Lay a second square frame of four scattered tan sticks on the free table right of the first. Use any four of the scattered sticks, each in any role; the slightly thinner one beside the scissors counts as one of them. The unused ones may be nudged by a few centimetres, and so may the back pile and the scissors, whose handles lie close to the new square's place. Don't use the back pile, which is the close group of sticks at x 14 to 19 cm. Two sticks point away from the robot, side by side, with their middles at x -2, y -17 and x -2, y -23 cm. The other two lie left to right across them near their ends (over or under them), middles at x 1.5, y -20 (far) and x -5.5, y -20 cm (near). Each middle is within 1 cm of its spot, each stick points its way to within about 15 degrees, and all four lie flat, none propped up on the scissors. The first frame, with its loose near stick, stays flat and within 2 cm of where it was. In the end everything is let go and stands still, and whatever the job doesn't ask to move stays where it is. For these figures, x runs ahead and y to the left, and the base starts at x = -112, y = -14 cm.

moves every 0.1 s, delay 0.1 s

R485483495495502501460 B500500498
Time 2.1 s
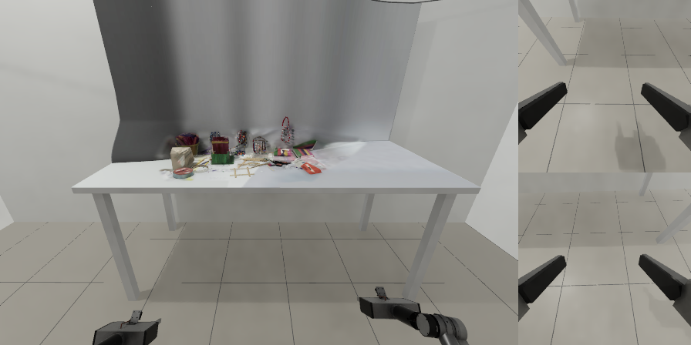C524 R603697399500567574600501499082e606660257 L397706385500566575600500500082e389663239 E500523

R466471488489505503460 L501501498
R459462490490505503472 L502501498
R459461490490505503483 L501501499
R460460491490505504495 L501501499
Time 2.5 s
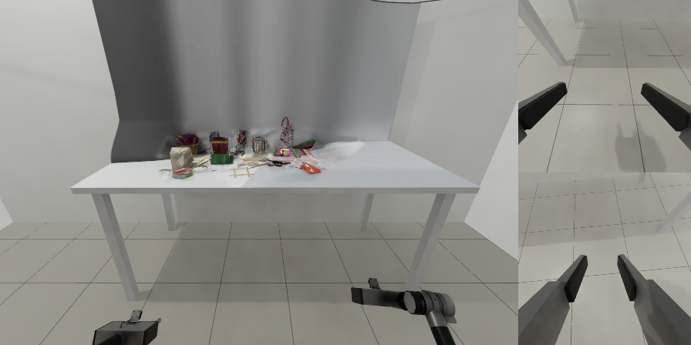C524 R591682394504578562599503490030e596658266 L397706385500566575600500500082e389663239 E500523

R460460491490504504500 L501501499
R460459491490504503500
R462459491489505503500
R463457491489505503500
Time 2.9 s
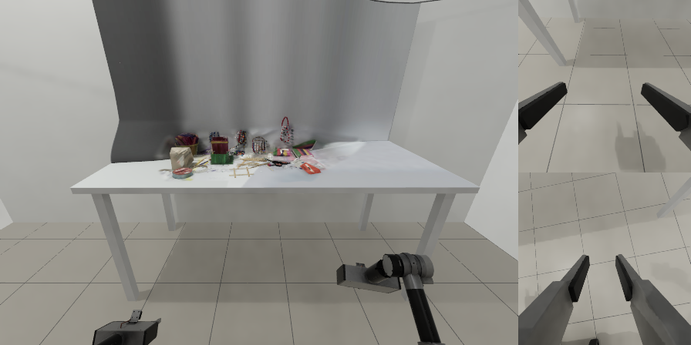C524 R576664389505587548598505481029e584650281 L396706385500566575600500500082e389663239 E500523

R463456491490504503500
R464456492490504503500
R465456492489505503500
R466454492490505503500e484461537
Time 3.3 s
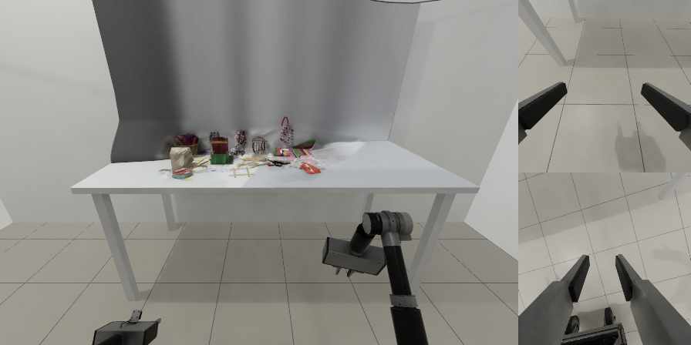C524 R564648385505594535596505474029e574639296 L396706385500566575600500500082e389663239 E500523

R467453491490504503500e487459536
R471453492489504502500
R470453492489504502500
R472451493490505503500
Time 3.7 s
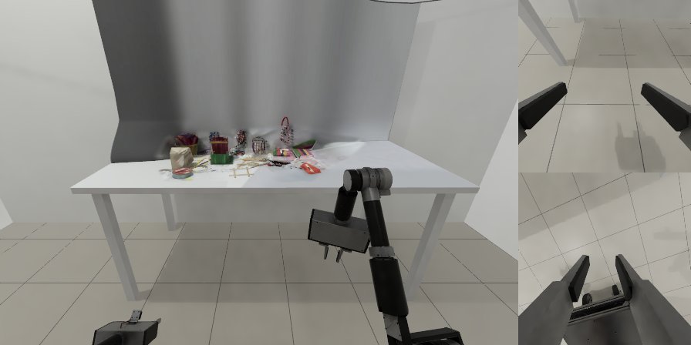C524 R550625381503598517594503465029e566617312 L396706385500566575600500500082e389663239 E500523

R473451492490505503500
R474450492490504502500e488445518
R476452490494503503500e454445491
R486469495495501501500
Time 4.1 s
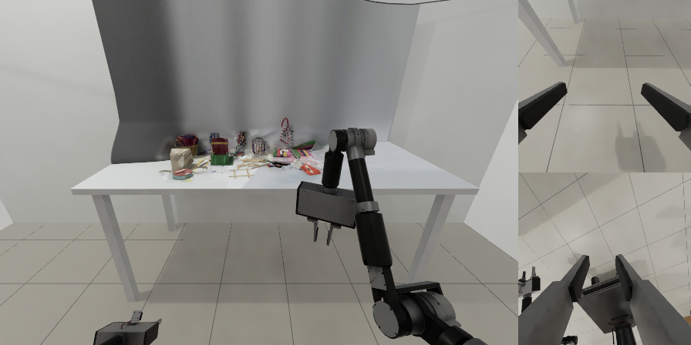C524 R543606379501600506590501456029e558599318 L397707385501566576600499500082e390660239 E500523

R481473491499499503500
R489478495499500500500 L501504499
R494491499496499499500 L500506499
R490478495499499500500 L500508499
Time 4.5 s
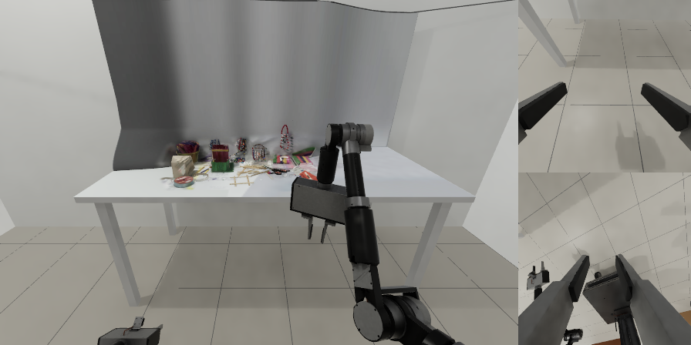C523 R539603378500600503590502457028e549591315 L397710386501566575600499500082e391656240 E500523

R490477495498500500500 L500509500
R489471494500499501500 L501509499
R491475497497499499500 L501508499
R489471495501500500500 L501508499
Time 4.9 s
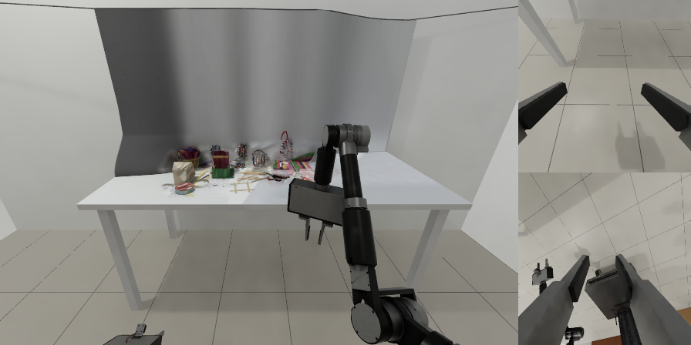C523 R538604376499600504590503457028e550594313 L399723385501566575600500499082e394659240 E500523

R491477496499500500500 L500509500
R495490500495499498500 L501510499
R493476496499499500500 L501510499
R494475496498500500500 L501510499
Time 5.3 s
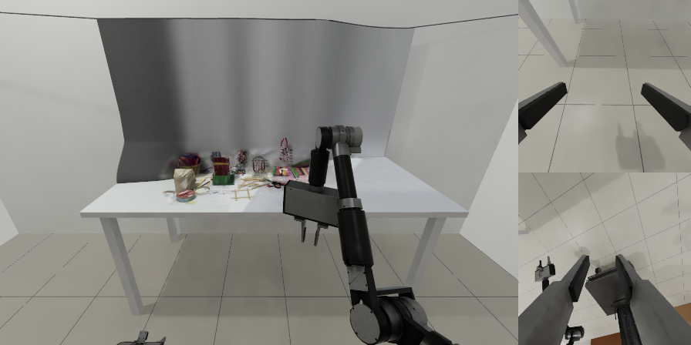C523 R536601377499600503591502458028e550589314 L398728385500566575600500501082e398654242 E500523

R493471495501500501500 L501510499
R493477496499499500500 L502510499
R496491500496499498500 L502510499
R496477496500500500500 L502510498
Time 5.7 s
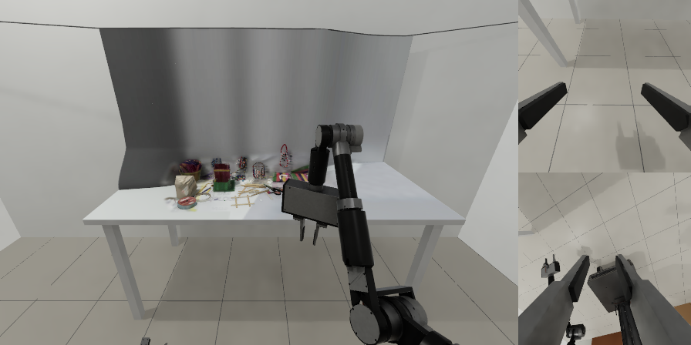C523 R534606375500600503590501457028e548594313 L397742385500566575600500500082e399659245 E500523

R496476497498500500500 L502510498
R496471497501500501500 L502509499
R495476497499499500500 L503509499
R496490499496499498500 L503509498
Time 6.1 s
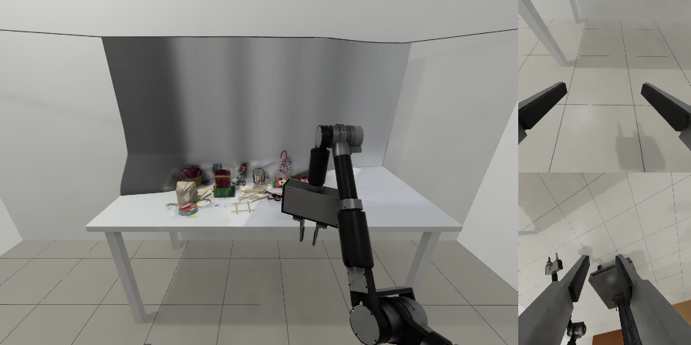C523 R534606374499600504590503457028e550597312 L398752384500566575600500501082e404661248 E500523

R496498498496500499500 L504509498
R497500498 L505510498
R497501498 L504511498
R497501497 L502509499
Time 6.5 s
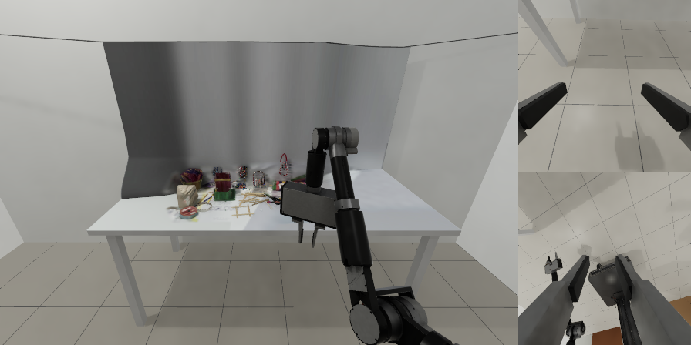C523 R529605377500600502590501457028e544592314 L393754385500566575600499501082e401657253 E500523

R497501497 L501506500
R498500499 L501503500
L501502500
hold
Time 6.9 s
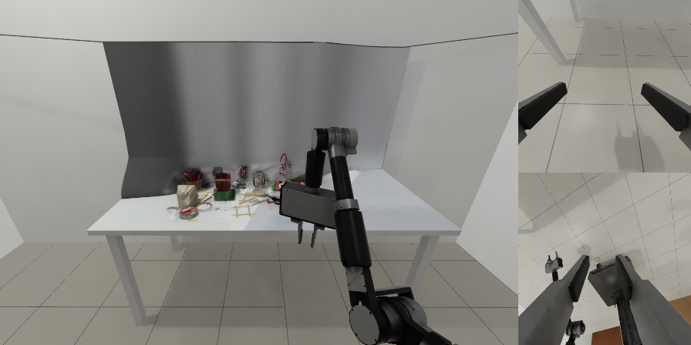C523 R528605377500600502590501457028e544592314 L393755385500566575600499501082e402656255 E500523

hold
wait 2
B505501500
B510502500
B515503500
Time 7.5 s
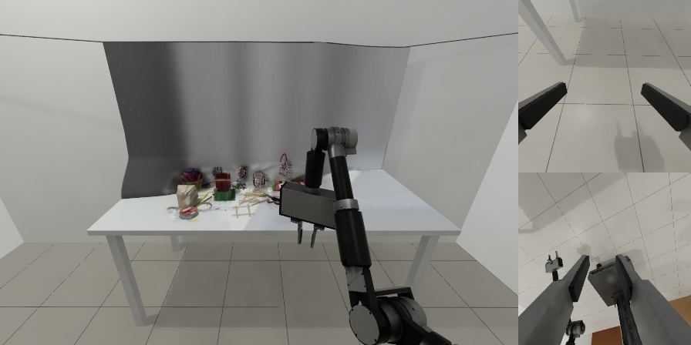C523 R528605377500600502590501457028e544592315 L393756385500566575600499501082e402656255 E500523

B518504500
B519505500
B519506500
B519506500
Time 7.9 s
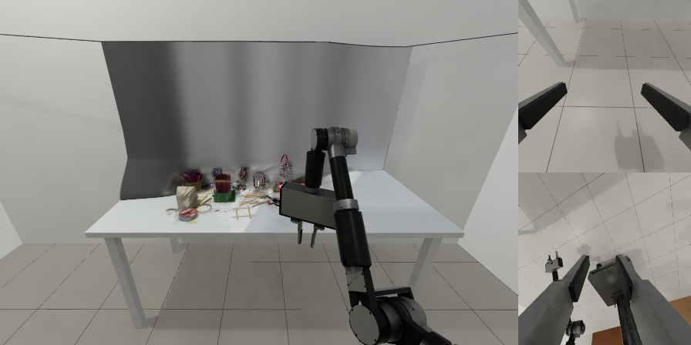C524 R533611376500600502590501456028e548598313 L398761385501566575600499500082e406662255 E500523

B519506500
B519505500
B519505500
B518505500
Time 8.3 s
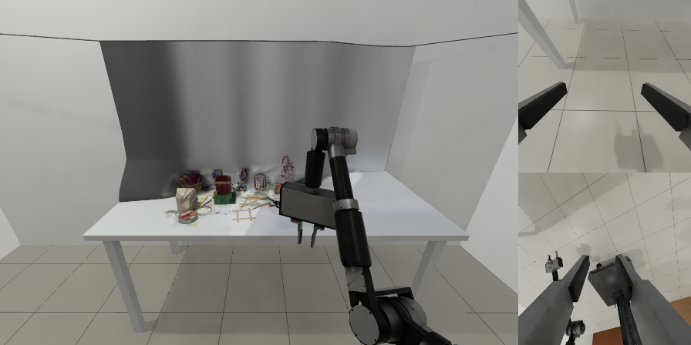C524 R534612375500600502590501457028e550599312 L399762383500566575600499501082e408663253 E500523

B518505500
B518505500
B519505500
B519506500
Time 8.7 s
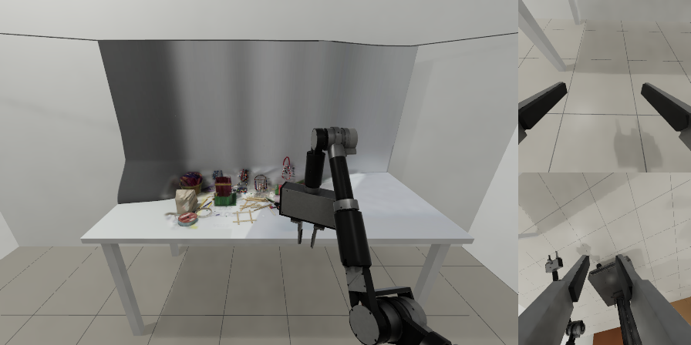C523 R533611375500600502590501456028e549598313 L398761385501566575600499500082e407661254 E500523

B519506500
B519506500
B519505500
B519505500
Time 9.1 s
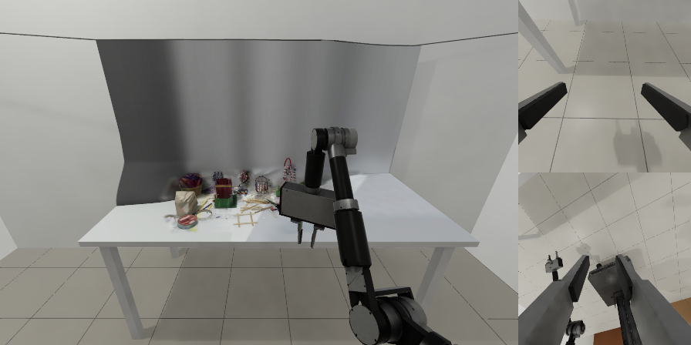C523 R529609375500600502590501456028e544596312 L394759385501566575600499500082e402660254 E500523

B519505500
B519505500
B519506500
B519506500
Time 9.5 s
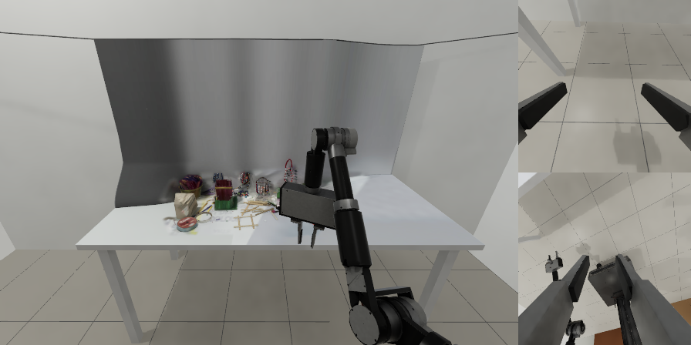C524 R532609374500600502590501457028e548596311 L397760382500566575600499501082e406660252 E500523

B519506500
B519505500
B519505500
B519505500
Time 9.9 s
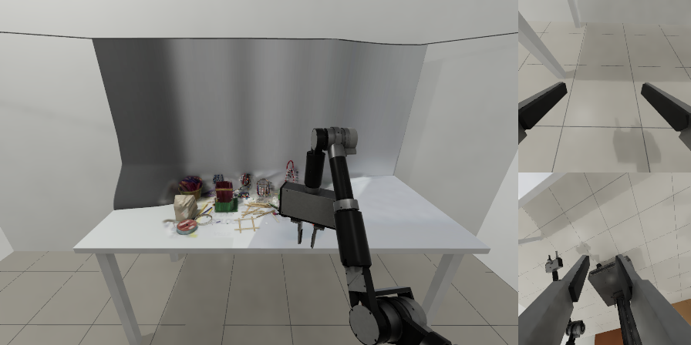C523 R533606375500600502591501458028e549593313 L398756383500566575600499502082e408657253 E500523

B519505500
B519506500
B519506500
B519506500
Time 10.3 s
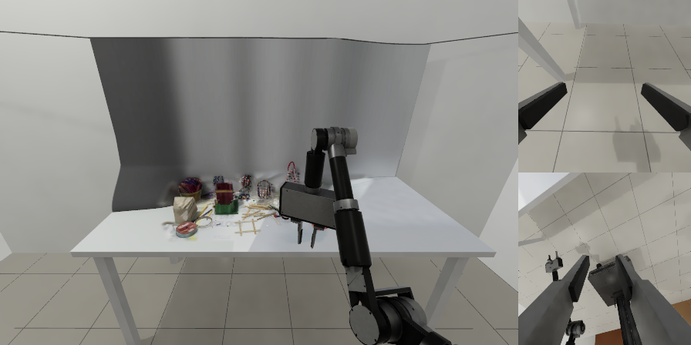C524 R532611376500600502590501456028e547598313 L397761387501566575600499499082e405661256 E500523

B519505500
B518505500
B518505500
B518505500
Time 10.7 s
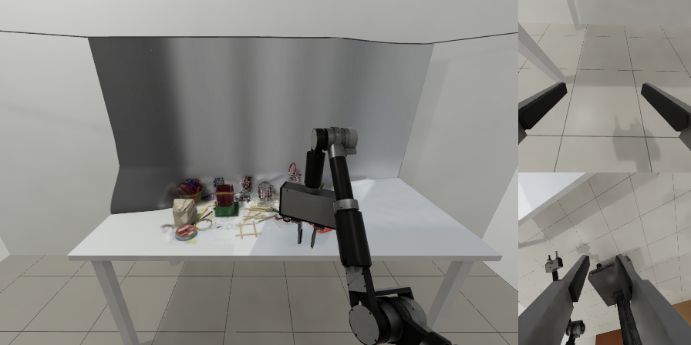C523 R531604378500600502590501457028e547591315 L396754387501566575600499500082e405654257 E500523

B519505500
B519505500
B519506500
B519506500
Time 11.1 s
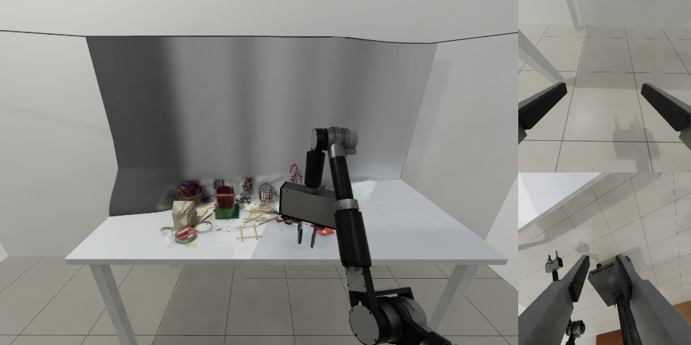C524 R533609374500600502589501455028e547596312 L398760386502566575600499499082e405660255 E500523

B519506500
B519505500
B519505500
B519505500
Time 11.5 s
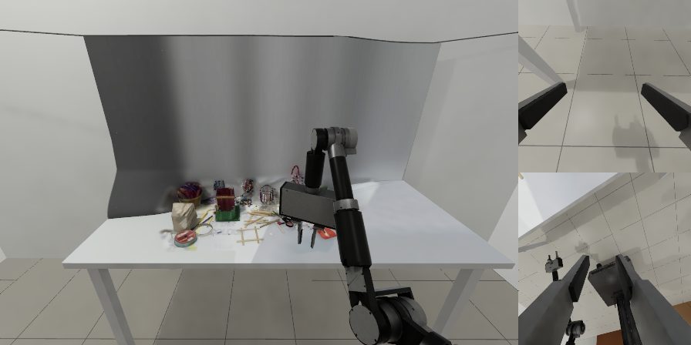C524 R533611379500600502590501456028e548598316 L398762389501566575600499500082e406662258 E500523

B519506500
B519506500
B519506500
B519505500
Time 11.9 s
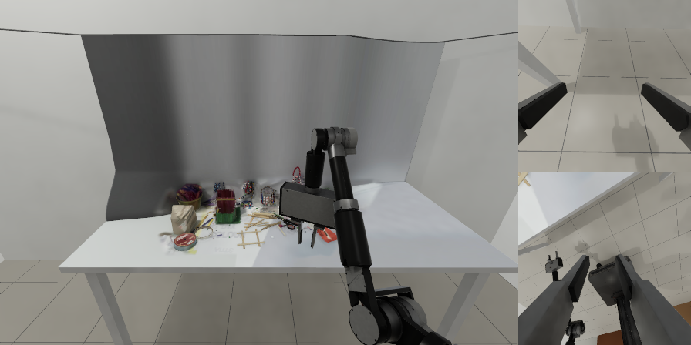C523 R532606377500600502590501456028e547593314 L397756387501566575600499500082e404656257 E500523

B519505500
B519505500
B519505500
B519505500
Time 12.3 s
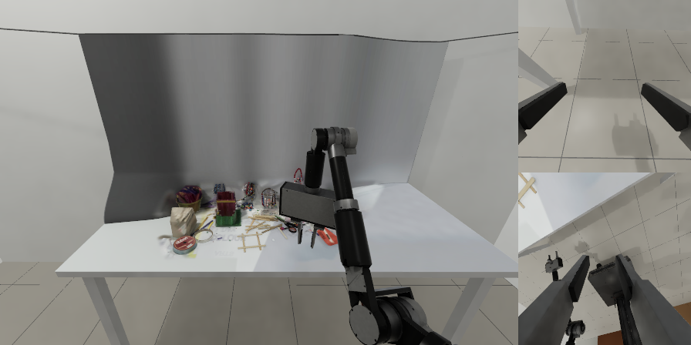C524 R534612376500600502590501456028e549599313 L399762386501566575600499500082e407663255 E500523

B519506500
B519506500
B519506500
B519505500
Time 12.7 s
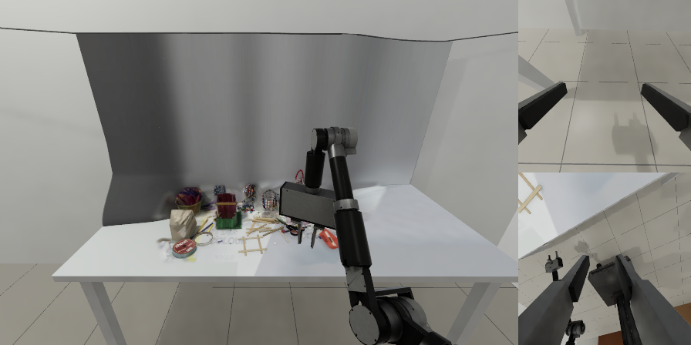C523 R534603379500600502590501457028e549590316 L399754388500566575600499501082e407654258 E500523

B518505500
B518505500
B518505500
B519505500
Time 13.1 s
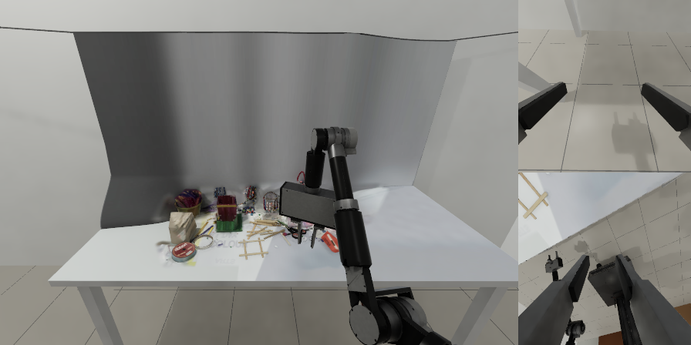C523 R532608375500600502590501457028e548595313 L397758384500566575600499501082e406659254 E500523

B519506500
B519506500
B519506500
B519505500
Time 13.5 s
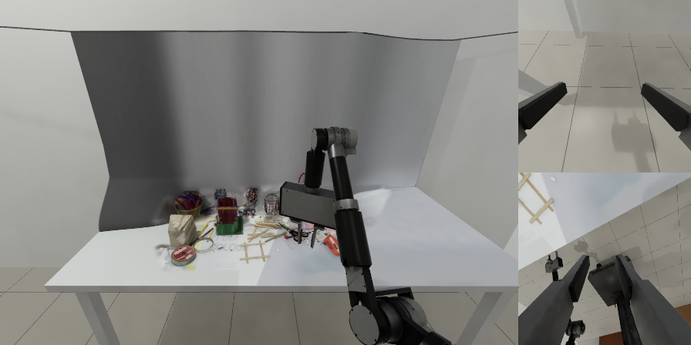C523 R533608377500600502590501457028e548595314 L398759386500566575600499500082e406659256 E500523

B519505500
B519505500
B519505500
B519505500
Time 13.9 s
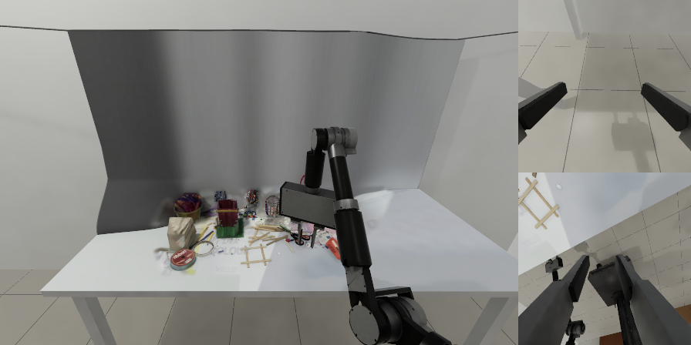C523 R533611376500600502590501457028e548598314 L398761386500566575600499500082e406661255 E500523

B519506500
B519506500
B519506500
B519505500
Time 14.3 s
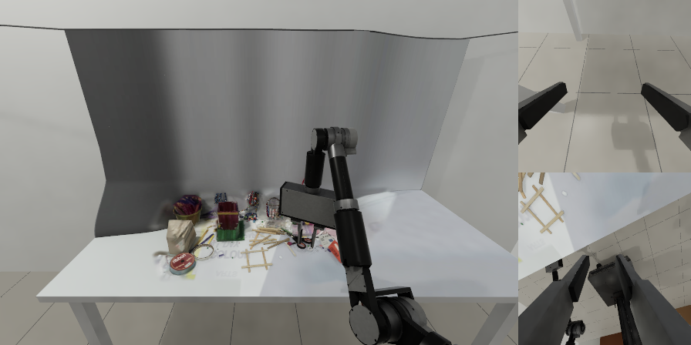C524 R532609371500600502590501456028e547596308 L397760381501566575600499500082e405660250 E500523

B519505500
B519505500
B519505500
B519506500
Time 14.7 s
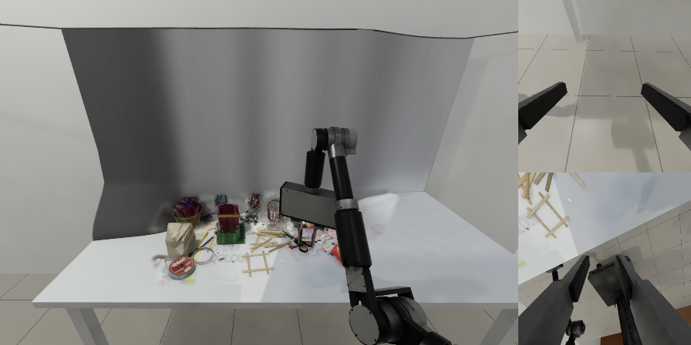C523 R532610376500600502591501458028e548597314 L397760384500566575600499501082e407660254 E500523

B518506500
B518506500
B518505500
B519505500
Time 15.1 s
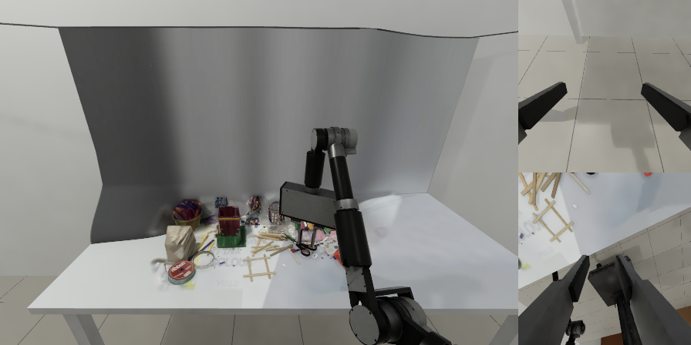C524 R533610375500600502590501457028e548597313 L398760384500566575600499501082e407661254 E500523

B519505500
B519505500
B519505500
B519505500
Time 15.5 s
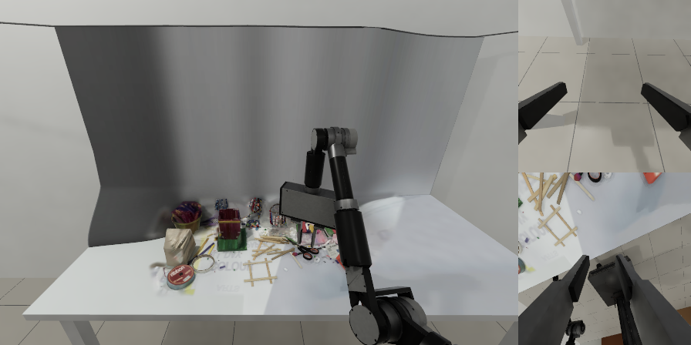C523 R538608376500600502590501456028e553595313 L403758386501566575600499500082e411659255 E500523

B519506500
B519506500
B519506500
B519505500
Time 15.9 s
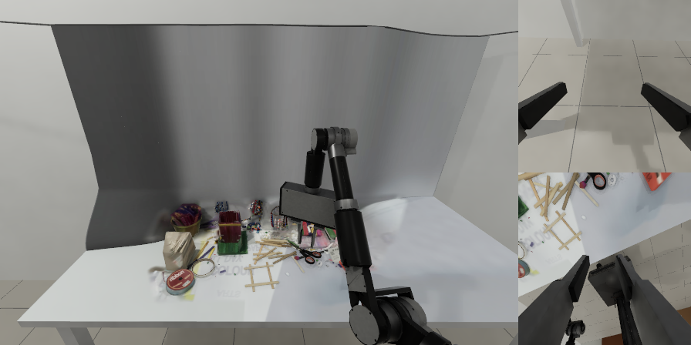C523 R532608374500600502590501457028e547595312 L397759384500566575600499500082e406659253 E500523

B519505500
B519505500
B519505500
B519506500
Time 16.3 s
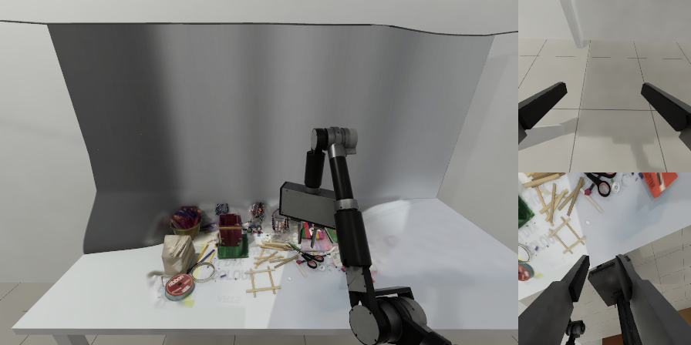C524 R533610376500600502590501457028e549597314 L398760385500566575600499501082e408660255 E500523

B519506500
B519506500
B519505500
B519505500
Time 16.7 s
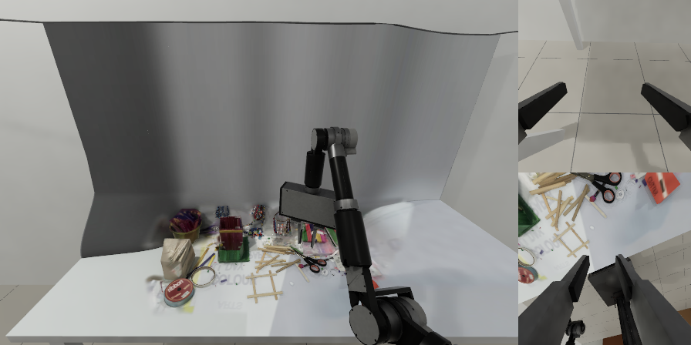C524 R533610376500600502590501456028e548597313 L398760386501566575600499500082e405661255 E500523

B518505500
B518505500
B518506500
B519506500
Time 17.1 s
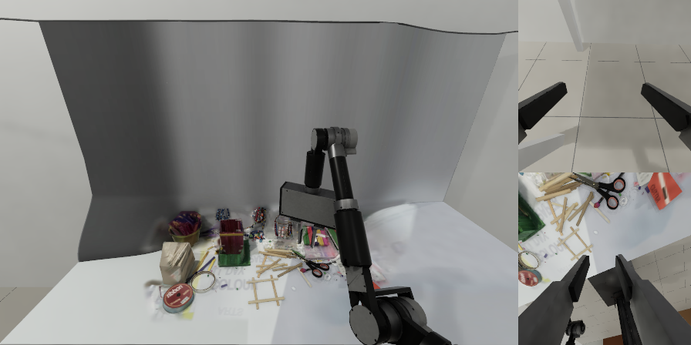C524 R532609376500600502590501457028e548596313 L397759385501566575600499500082e406660255 E500523

B519506500
B519505500
B519505500
B519505500
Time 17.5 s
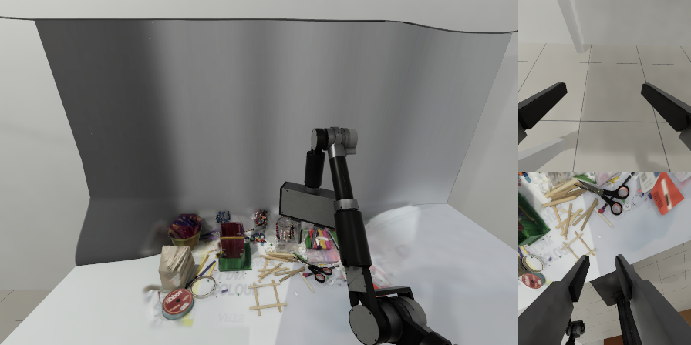C523 R533608376500600502589501455028e547595313 L398758388502566575600499499082e405659257 E500523

B519505500
B519505500
B519505500
B519506500
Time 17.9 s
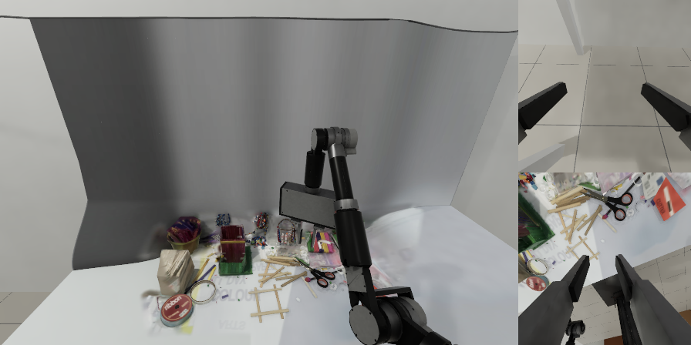C523 R532609375500600502590501456028e547596313 L397760385501566575600499500082e405660254 E500523

B519506500
B519506500
B519505500
B519505500
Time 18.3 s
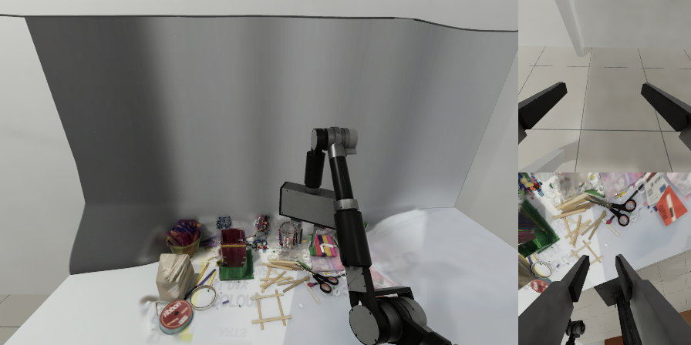C523 R533609375500600502590501457028e548596312 L398759384501566575600499500082e406659254 E500523

B519505500
B518505500
B518506500
B518506500
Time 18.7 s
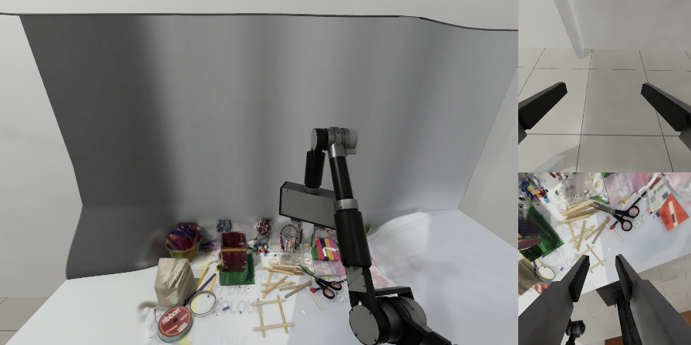C524 R536612378500600502590501456028e551599316 L401762388501566575600499500082e409662257 E500523

B519506500
B519505500
B514504500
B509503500
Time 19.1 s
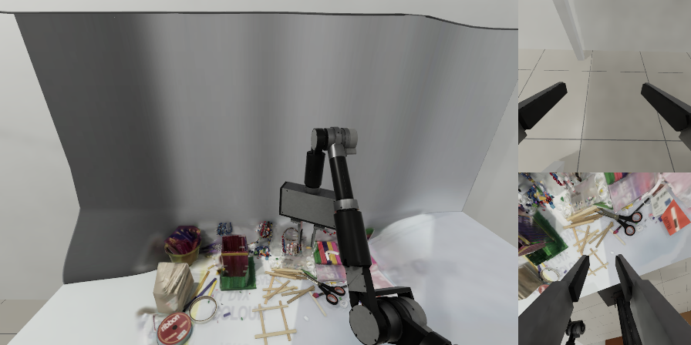C523 R533611375500600502590501457028e549598312 L398761385500566575600499500082e407662253 E500523

B505502500
hold
hold
hold
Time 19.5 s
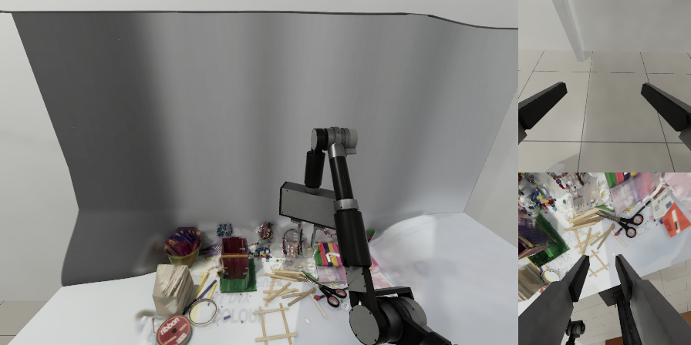C524 R532611374500600502590501456028e547598311 L398761385501566575600499499082e405661254 E498528

hold
E465637
E465637
E488590
E499524
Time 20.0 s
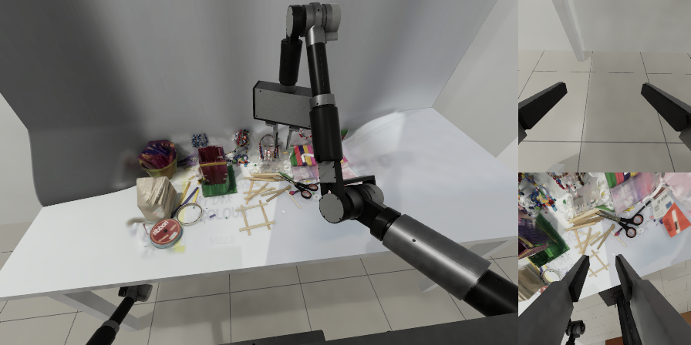C546 R516602375499600502595501468028e539589315 L381753368491566575599499512082e405653240 E493546

hold
hold
R498505498500502500488
R496511496500504500488
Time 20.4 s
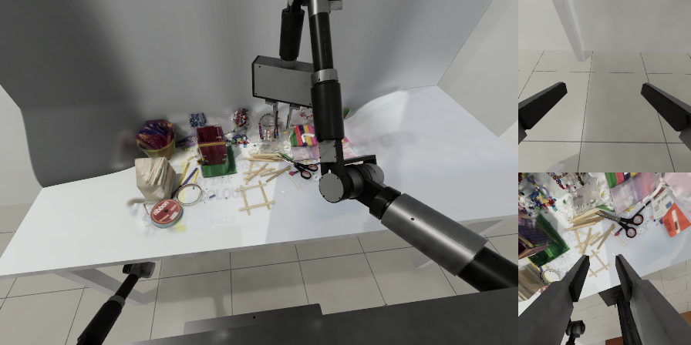C550 R513601374499600501594501466020e537588314 L379750368492566575599499512082e402651239 E493550

R496513495499505500500
R496512495499505500500e509511502
R496512495500504499500e510512502
R499513497501505499500
